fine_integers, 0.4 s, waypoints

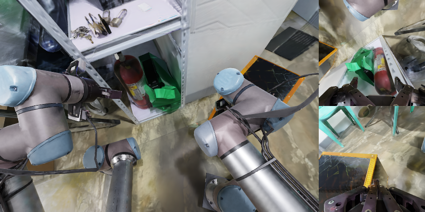R 359 -330 445, 15 -52 -84, -91 27 -32, 0. L 262 230 606, 49 -2 -87, 3 100 -1, 88. Camera 58 -90 1048, 37 23 -90, 26 -96 -14
35898,-33023,44546,16130,-23541,7918,0,26198,22958,60561,332,26315,-175,8758

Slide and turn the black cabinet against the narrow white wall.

38965,-30461,45167,14790,-25096,7772,4,26198,22958,60563,332,26314,-174,8760
